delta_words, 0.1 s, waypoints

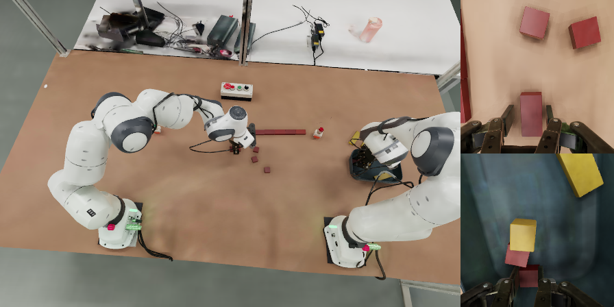R 670 1158 446, -17 98 3, -23 -1 -97, 27. L 45 1167 523, 1 100 -1, 3 -1 -100, 46. Camera 1178, 1 92 39, 100 -2 0

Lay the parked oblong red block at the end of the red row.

R away 1 tipaway 0 close 27 L left 2 up 1 near 1 tipaway 0 open 1
